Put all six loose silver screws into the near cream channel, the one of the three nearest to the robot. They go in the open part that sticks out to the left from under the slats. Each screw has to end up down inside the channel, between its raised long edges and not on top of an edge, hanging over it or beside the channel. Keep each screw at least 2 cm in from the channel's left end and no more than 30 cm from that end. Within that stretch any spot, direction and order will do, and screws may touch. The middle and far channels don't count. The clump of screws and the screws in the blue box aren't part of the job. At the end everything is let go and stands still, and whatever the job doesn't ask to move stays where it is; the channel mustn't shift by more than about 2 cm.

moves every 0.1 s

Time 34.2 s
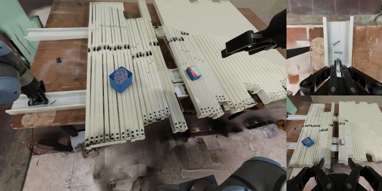C557 R570566329491589545598499522087 L393664333501600500487501599016

L513467521500501500505
L523460538
L537467558500502500500
L547476573
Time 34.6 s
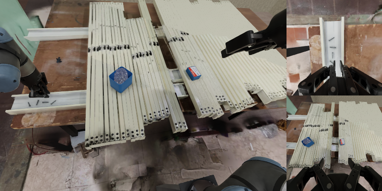C557 R570566329491589545598499522087 L397656341500600500488500599019

L554486583500502500500
L558492588
L559498589500502500500
L559503588500503500500
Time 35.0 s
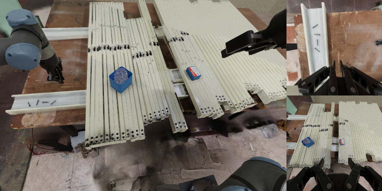C557 R570566329491589545598499522087 L410653361500600499490501599019

L551515574
L542527560
L529531541
L519532526
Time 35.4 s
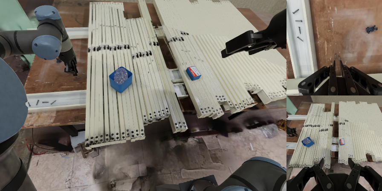C557 R570566329491589545598499522087 L420659376500600499492501600019

L511524515
L506515508
L504508505
L502504503
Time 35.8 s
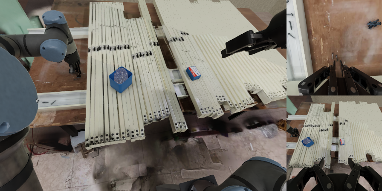C557 R570566329491589545598499522087 L422663379500600499492501600019

L502501502
L501500502
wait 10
L498505499500501500500
L497510500
